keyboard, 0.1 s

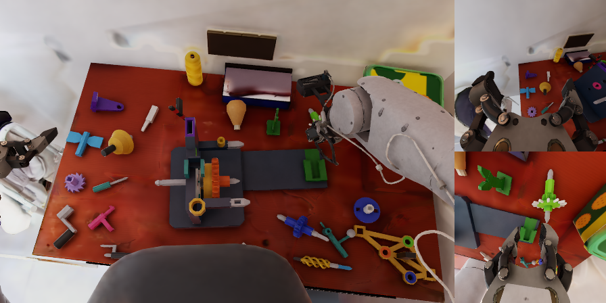R 221 758 342, -9 97 23, 96 3 28, 42. L -372 558 284, 24 27 93, 97 3 -26, 121. Camera 852, 0 93 37, 100 0 0

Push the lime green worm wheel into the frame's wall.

R> d4 f3 w1 i4
